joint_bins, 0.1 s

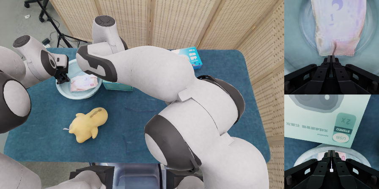R joints 29 40 10 -88 10 134 65, 565 228 140, -4 26 -96, -99 -17 0, 1. L joints 16 26 4 -122 -11 147 65, 539 445 63, 2 -7 -100, -99 -17 -1, 1. Camera 155 -3 853, 37 1 -93, 5 -100 0

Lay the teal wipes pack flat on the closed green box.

128 127 128 128 128 126 128 1 128 123 129 128 129 123 127 0
